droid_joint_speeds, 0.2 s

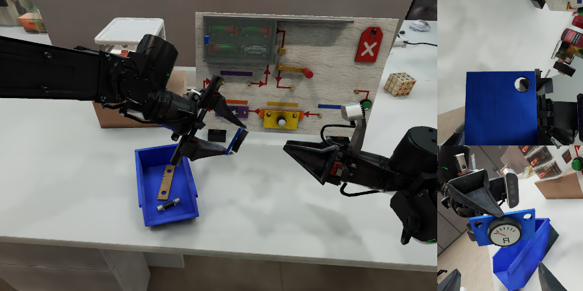R joints 13 102 30 78 -58 35, 328 -82 162, 34 94 4, 80 -27 -53, 59. L joints -23 99 71 -21 44 -69, 349 22 162, 14 -83 -54, 42 -44 79, 52. Camera -30 33 483, 74 3 -67, 5 -100 1

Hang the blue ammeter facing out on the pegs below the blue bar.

[0.09, 0.03, 0.09, -0.07, 0.04, 0.00, 0.31, 0.03, 0.00, 0.00, 0.02, 0.05, -0.04, 0.54]
